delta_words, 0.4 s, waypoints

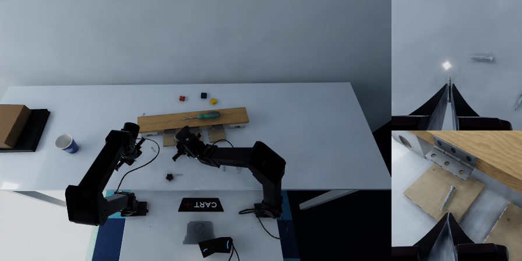R -93 912 440, -58 59 56, 70 1 72, 1. L -294 890 351, -14 99 9, 58 1 81, 4. Camera 933, -1 87 49, 100 1 0

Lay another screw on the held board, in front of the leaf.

R open 1 L right 82 up 3 away 52 tipaway 6 cw 25 tipright 7 close 3
